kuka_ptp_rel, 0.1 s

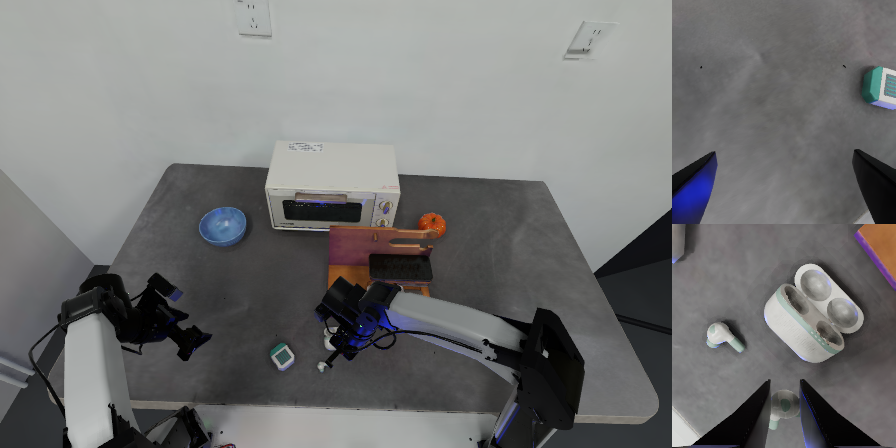R joints 56 103 74 -51 -3 8, 194 5 64, 4 18 -98, 76 -64 -9, 15. L joints 34 64 51 -72 33 65, 199 325 136, 36 -40 -84, -57 -81 14, 77. Camera -70 46 812, 64 -1 -77, 2 -100 3

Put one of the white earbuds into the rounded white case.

R: PTP_REL {A1 -0.18, A2 -0.14, A3 0.08, A4 0.42, A5 0.20, A6 3.75}
R: GRIP(8.3)
L: GRIP(78.4)
